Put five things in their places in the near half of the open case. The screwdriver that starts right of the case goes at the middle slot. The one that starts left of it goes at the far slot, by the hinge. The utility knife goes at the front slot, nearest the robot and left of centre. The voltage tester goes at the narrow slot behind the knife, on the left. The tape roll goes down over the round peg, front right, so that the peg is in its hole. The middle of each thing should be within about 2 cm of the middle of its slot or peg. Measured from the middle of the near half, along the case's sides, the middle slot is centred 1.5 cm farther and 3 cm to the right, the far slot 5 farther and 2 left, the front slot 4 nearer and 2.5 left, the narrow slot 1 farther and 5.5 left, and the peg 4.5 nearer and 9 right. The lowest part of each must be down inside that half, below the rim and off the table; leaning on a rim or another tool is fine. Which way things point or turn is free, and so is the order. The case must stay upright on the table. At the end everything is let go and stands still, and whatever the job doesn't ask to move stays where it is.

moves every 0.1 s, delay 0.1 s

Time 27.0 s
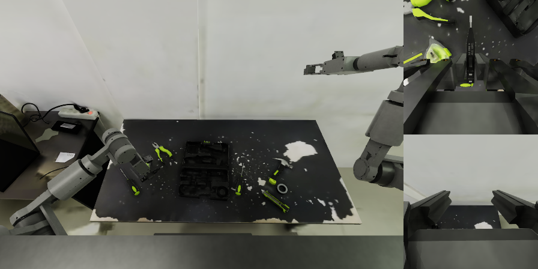C553 R610614415499567574600501501073e617620313 L446709348511599507558499418015e390633288 E500554

L565513497498526498490e534490527
L572512498499529499490e541486531
L570511499500530499490e543482531
L562508501502528499490e541480528
L549504503502523500490e536480523
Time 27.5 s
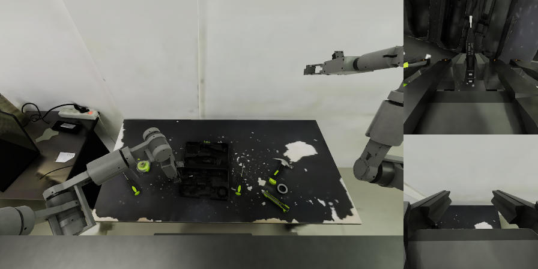C553 R611614414499567574600501501073e617620313 L477716347515599499513498401015e405628299 E500554

L534502504502518501490e530482518
L520500504502511501490e518488511
L508499502501504500490e507495504
L502499501
hold
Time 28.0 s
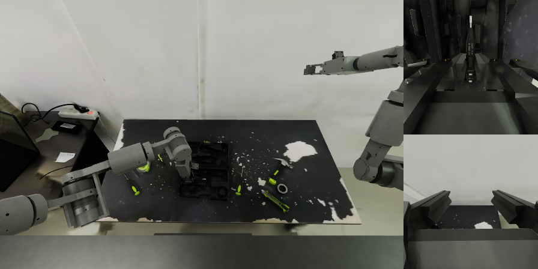C553 R611614414499567574600501501073e617620313 L487717348513599499495500400015e415622305 E500554

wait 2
L500501501
L500502502
L500503502
L501503502e497494509
L500503501e496493511
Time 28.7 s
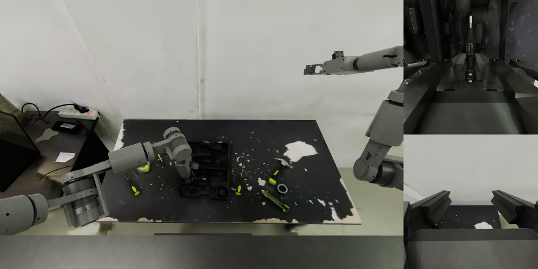C553 R610614414499567574600501501073e617620313 L488718348514599498494499400015e415622305 E500554

L499502503
L500503501
L500503501
L500503501e498495507
L500503500e498494509
